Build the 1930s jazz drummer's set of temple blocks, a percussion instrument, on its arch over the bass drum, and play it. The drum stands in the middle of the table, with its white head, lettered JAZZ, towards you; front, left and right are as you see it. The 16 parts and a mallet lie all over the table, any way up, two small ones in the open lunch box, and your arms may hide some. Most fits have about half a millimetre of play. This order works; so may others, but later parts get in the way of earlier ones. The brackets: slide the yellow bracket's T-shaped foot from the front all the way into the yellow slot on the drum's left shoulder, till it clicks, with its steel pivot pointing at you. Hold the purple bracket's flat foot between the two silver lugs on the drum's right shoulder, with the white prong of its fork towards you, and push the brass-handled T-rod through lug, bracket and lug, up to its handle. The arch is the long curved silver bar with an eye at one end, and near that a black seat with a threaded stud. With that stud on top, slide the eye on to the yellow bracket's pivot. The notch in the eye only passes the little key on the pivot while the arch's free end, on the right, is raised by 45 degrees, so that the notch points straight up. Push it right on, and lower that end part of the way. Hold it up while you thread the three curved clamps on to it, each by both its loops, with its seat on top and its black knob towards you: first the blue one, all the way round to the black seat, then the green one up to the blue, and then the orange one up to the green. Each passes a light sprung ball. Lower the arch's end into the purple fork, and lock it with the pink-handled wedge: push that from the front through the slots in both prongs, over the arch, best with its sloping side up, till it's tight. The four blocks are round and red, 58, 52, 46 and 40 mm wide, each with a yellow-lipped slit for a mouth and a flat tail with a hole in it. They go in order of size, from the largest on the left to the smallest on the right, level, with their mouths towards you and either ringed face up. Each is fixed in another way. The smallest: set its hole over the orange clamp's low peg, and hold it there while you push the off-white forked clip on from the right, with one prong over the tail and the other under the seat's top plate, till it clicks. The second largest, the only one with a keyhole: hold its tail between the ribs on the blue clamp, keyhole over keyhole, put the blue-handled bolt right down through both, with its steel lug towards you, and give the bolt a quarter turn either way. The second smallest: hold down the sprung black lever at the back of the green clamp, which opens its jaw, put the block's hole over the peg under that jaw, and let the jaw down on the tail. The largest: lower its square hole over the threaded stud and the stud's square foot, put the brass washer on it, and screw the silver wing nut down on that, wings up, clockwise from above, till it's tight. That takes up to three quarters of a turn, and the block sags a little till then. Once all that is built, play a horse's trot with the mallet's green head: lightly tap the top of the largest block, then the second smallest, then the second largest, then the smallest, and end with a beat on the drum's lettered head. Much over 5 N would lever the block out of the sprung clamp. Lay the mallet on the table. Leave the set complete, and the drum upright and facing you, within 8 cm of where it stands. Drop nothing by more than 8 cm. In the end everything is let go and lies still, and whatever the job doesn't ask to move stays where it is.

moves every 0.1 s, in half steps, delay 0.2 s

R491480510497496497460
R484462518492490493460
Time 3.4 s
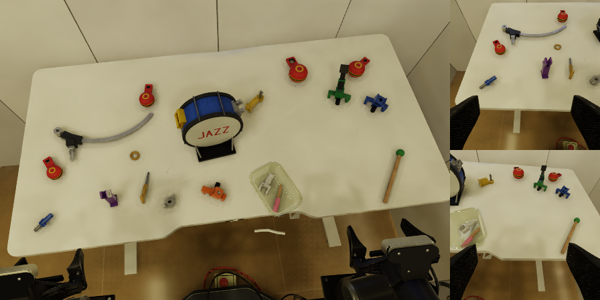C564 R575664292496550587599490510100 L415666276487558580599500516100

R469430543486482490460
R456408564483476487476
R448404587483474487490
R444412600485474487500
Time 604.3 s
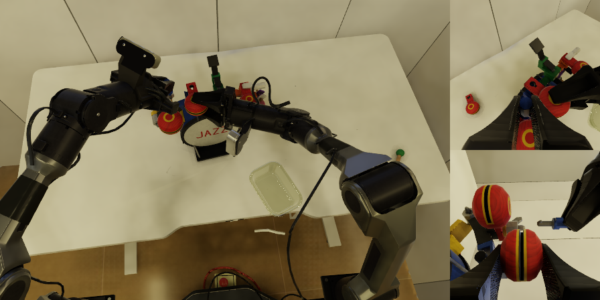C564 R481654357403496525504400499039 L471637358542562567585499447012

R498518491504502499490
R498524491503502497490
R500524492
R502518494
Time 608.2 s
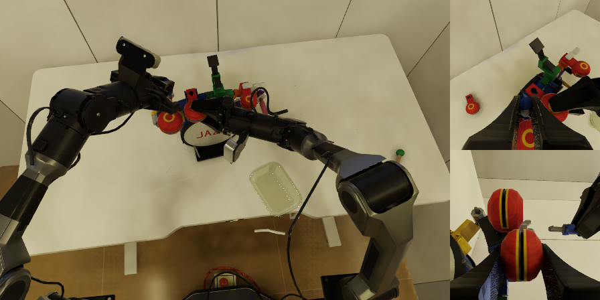C564 R481659355404495527503400494039 L471637358542562567585499447012

R500506500
R500506500
R500506500
R502506501
R502504501
R500504500
R500504500
R502504501
R502504501
R500504500
R500504500
R502504501
R502504501
R500504500
R500504500
R502504501
R502504501
R500504500
R500504500
R502504501
R502504501 L514504510502500499490
R500504500 L527508520506498500490
R502504501 L537510529509498498490
R502504501 L535510531511498499490
R500504500 L526506524509498498490
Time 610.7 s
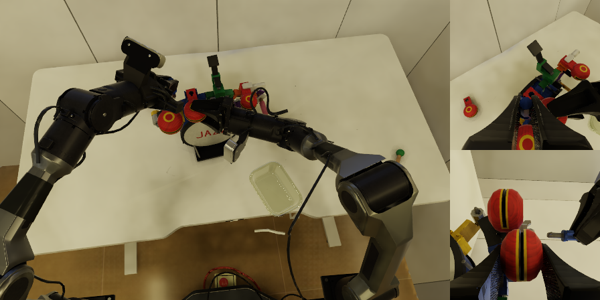C564 R481659355404495527503400494039 L475639360542560568585500448012

R500504500 L522504519506498500490
R502504501 L518502516506498500490
R502504501 L516502515
R500504500 L515502515
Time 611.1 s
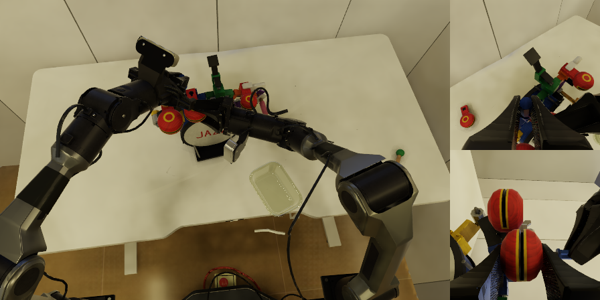C564 R481659355404495527503400494039 L479641364542558570586501448011

R500504500 L511500512504498499490
R502504501 L507504506
R502504501 L503508505
R500504500 L501516502
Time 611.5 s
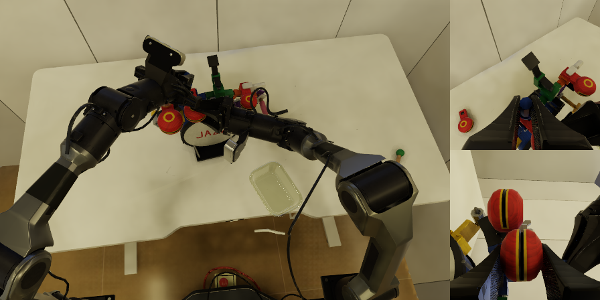C564 R481659355404495527503400494039 L481641366541556572586502449011

R502504501 L500518500
R502504501 L500514500
R500504500 L501510498
R502504501 L499508498
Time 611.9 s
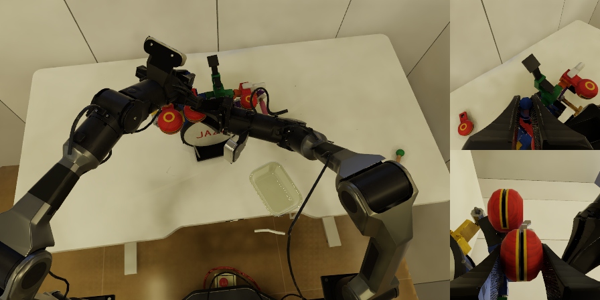C564 R481659355404495527503400494039 L481642366541555573586503449011

R502504501 L499508498
R502504501 L499508498
R500504500 L499508498
R502504501 L498508499
R502504501 L500506500
R500504500 L500504500
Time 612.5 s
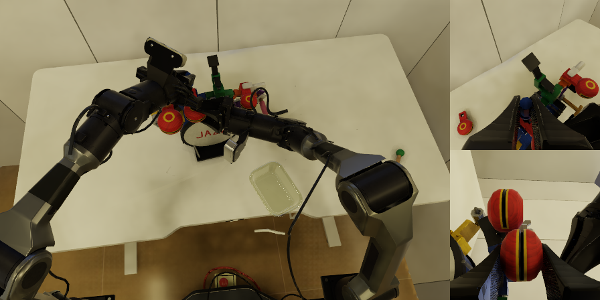C564 R481659355404495527503400494039 L481642366541555572586503449011

R500504500
R502504501
R502504501
R500504500
R500504500
R500504500
R502504501
R502504501
R502504501
R500504500
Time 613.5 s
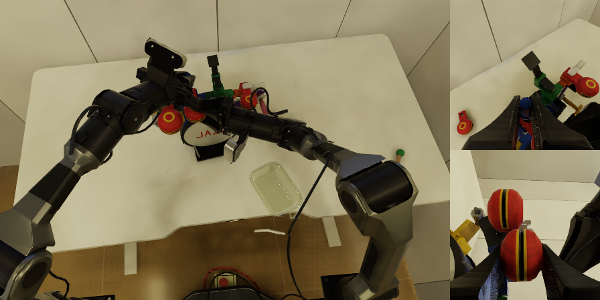C564 R481659355404495527503400494039 L481643366541556572586502449011

R500504500
R500504500
hold
R500504500
R500504500
L500506500
L500510500
L499514502
L499514502500502500490
L499514502
L497514503
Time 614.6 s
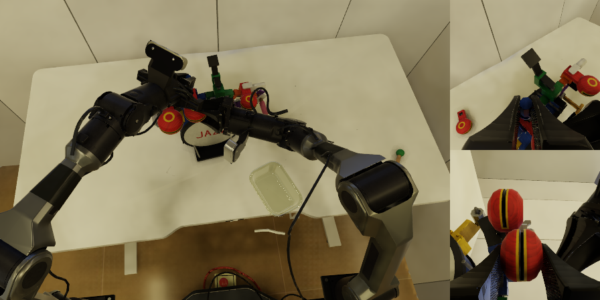C564 R481659355404495527503400494039 L481645366541556572586502449011

L497516503
L495518503
L495516503
L496516501
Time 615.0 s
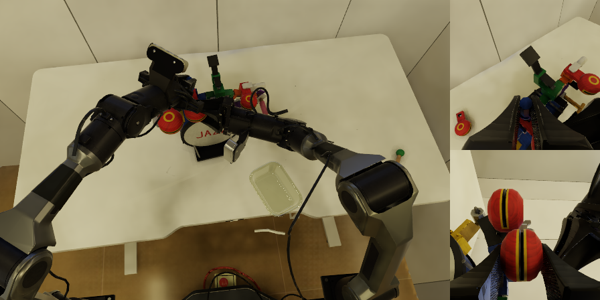C564 R481659356404495527503400494039 L481646367542554573586503449011

L496516501
L496516501
L496516501
L496516501
L496516501
L496516501
L496512501
L494506500
L492502500
L492498500494500500490
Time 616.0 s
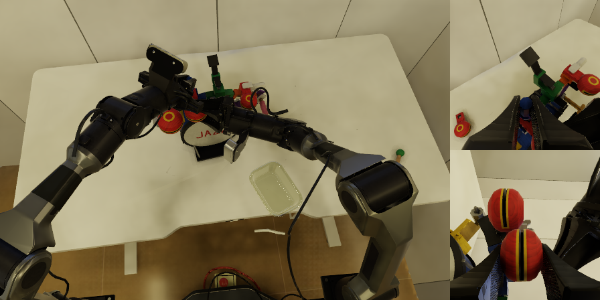C564 R481659356404495527503400494039 L481646367542554573586503448011

L494500500494500500490
L494500500
L494496500
L496492501
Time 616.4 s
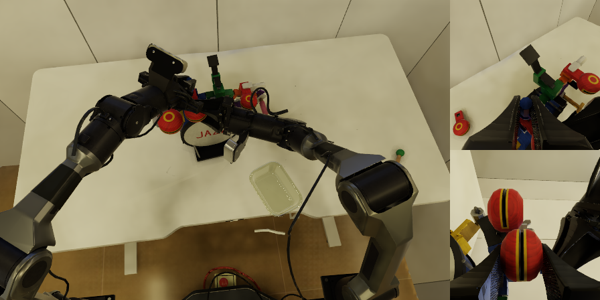C564 R481659355404495527503400494039 L481647366542556572586502448011

L496492501
L496492501
L494492500
L494492500
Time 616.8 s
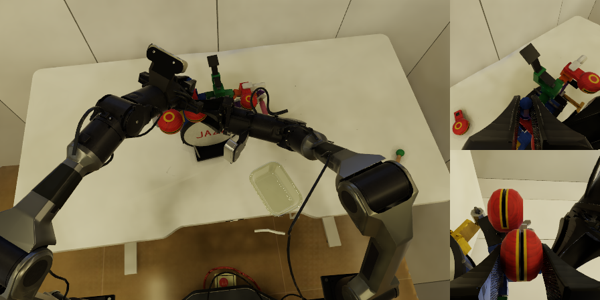C564 R481659355404495527503400494039 L481647366542556571585502448011

L496492501
L496492501
L496492501
L494492500
L494492500
L494492500
L496492501
L496492499
L496492499
L496492499
L496492499
L496492499
L496492499
L496492499
L498492499
L498492499
L498494499
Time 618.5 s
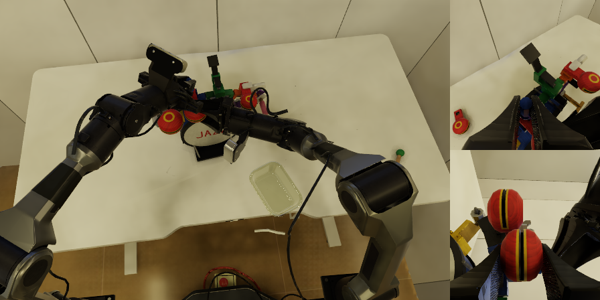C564 R481659355404495527503400494039 L481647366542556571585501448011

L498496499
L498496499
R500498500 L498500499
R500496500 L498504501
L498508501
L498510501504498501490
L498514501
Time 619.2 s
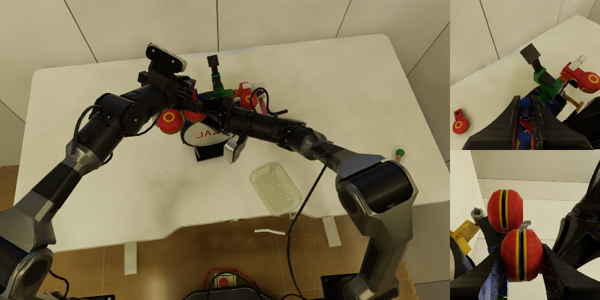C564 R481659355404495527503400494039 L481647366542556571585501448011

L498514501
L495514503
L495514503
L496512501
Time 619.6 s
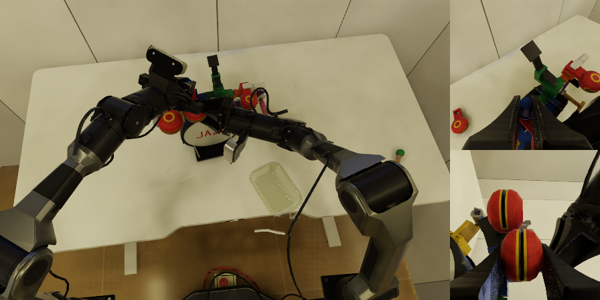C564 R481659355404495527503400494039 L481649366542556571586501449011

L498510501
L498510501
L498510501
L498510501
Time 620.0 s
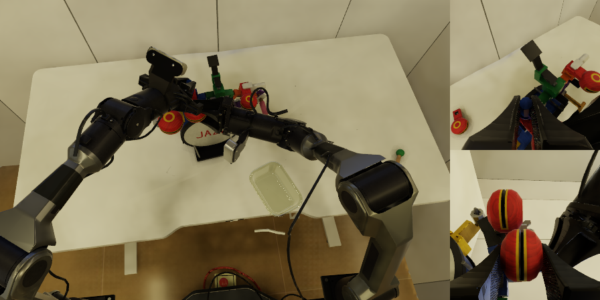C564 R481659355404495527504400495039 L481649366542555572586501449011

L498510501
L498510501
L498510501
L498510501
L498508501
L498508501
L498508501
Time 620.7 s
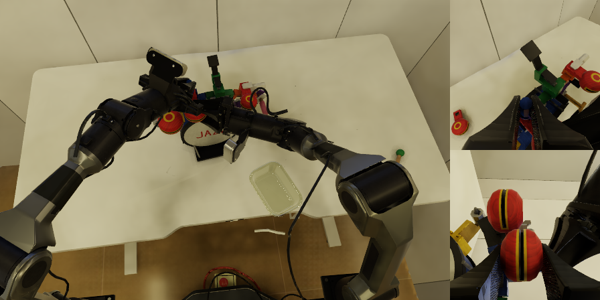C564 R481659355404495527503400495039 L481649366542555572586502449011

L498508501
L498510501
L498508501
L498508501
L498508501
L498508501
L498508501
L498508501
L498508499
L498508499
R500498500 L501506498
R498496499 L502508494
R498496499 L501506496
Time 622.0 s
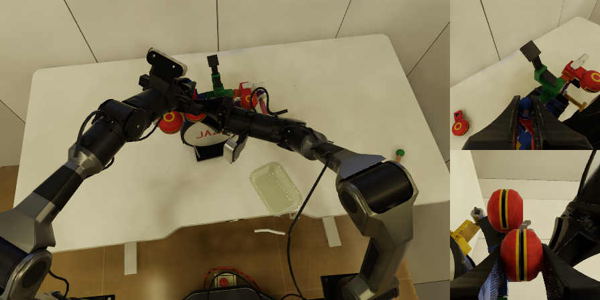C564 R481659355404496527503400495039 L481649366542554573586502449011

R500494500 L501508496
R500496500 L501506496
R500496500 L501506496
R500496500 L501504496
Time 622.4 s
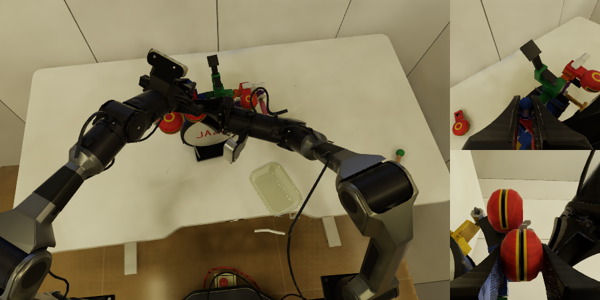C564 R481659355404496527503400495039 L481649366542554573586503449011

R500496500 L501504496
R500496500 L501504496
R500496500 L501504496
R500496500 L501504496
L501504496
L501504496
L501504496
L499502498
L499502498
L501502498
L501502496
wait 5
L499506498
L501506498
L501510498
L501512498
L501514498
L501514498
L501514498
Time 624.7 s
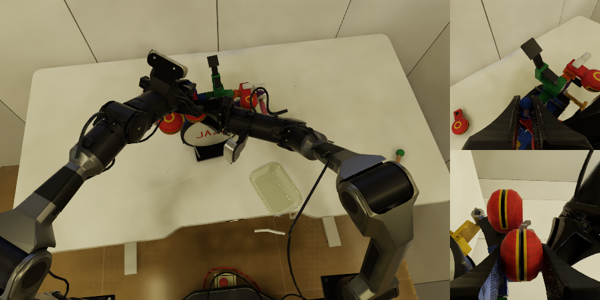C564 R481659355404496527503400495039 L481650366542554573586502449011

L501512498
L501510498
L501508498
L501510498
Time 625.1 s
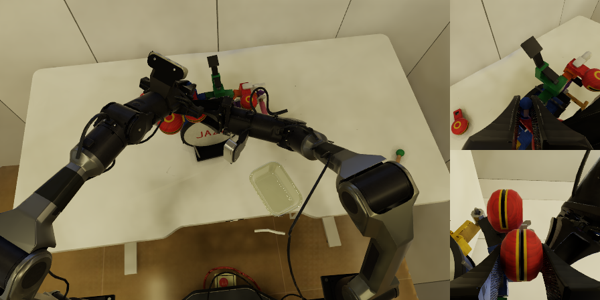C564 R481659355404496527503400495039 L481651366541554573586503449011

L501508498
L501508498
L501508498
L501508498
L501508498
L501506498
L500504500
L500504500
L501504498
L501504498
L500504500
L501504498
L501504498
L500504500
L500504500
L501504498
L501504498
L500504500
L501504498
L501504498
L501504498498510501490
L501502498498518501490
L505502497499524502490
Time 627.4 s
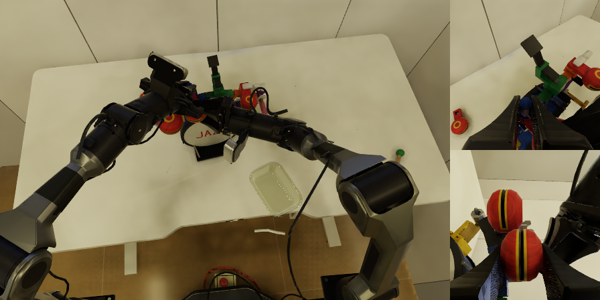C564 R481659355404496527503400495039 L481651366542554573586503448011

L504502499498524501490
L504500499498526501490
L504502499498526501490
L505502497499528502490
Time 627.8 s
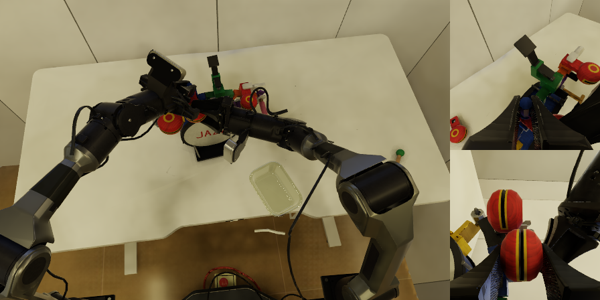C564 R481659355404496527503400495039 L481651366550555567579504438011

L505502497499528502490
L505502497499532504490
L505502497497536503490
L505502497497538503490
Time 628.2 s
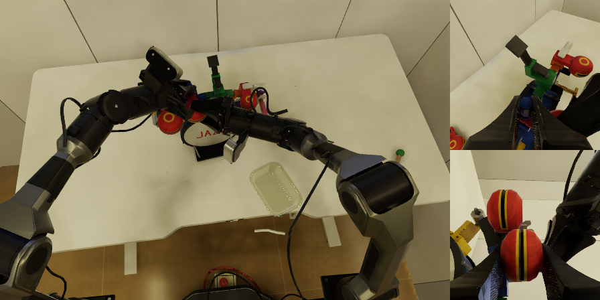C564 R481659355404496527503400495039 L481651366559555559568505427011

L506502495499538502490
L506502495499538502490
L506502495499540502490
L506502495499540504490
